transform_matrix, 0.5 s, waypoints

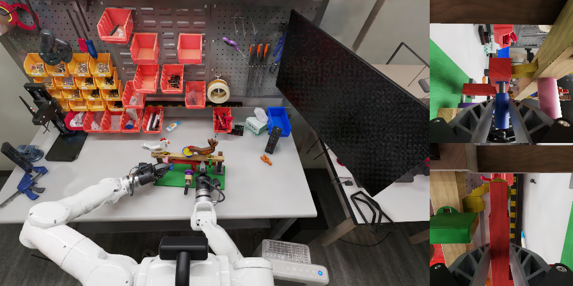R 524 -19 120, 100 6 -1, -1 1 -100, 18. L 498 130 120, 48 -88 -1, 2 0 100, 14. Camera -81 -61 1046, 62 -2 -78, 0 -100 3
right matrix: 0.063 -0.006 0.998 0.524 -0.998 0.008 0.063 -0.019 -0.009 -1.000 -0.005 0.120; gripper: 0.018
left matrix: 0.879 0.016 0.477 0.498 0.477 0.002 -0.879 0.130 -0.015 1.000 -0.006 0.120; gripper: 0.014

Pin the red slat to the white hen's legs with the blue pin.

right matrix: 0.064 -0.006 0.998 0.524 -0.998 0.008 0.064 -0.019 -0.009 -1.000 -0.006 0.120; gripper: 0.000
left matrix: 0.880 0.012 0.474 0.507 0.474 0.020 -0.880 0.130 -0.020 1.000 0.012 0.121; gripper: 0.000
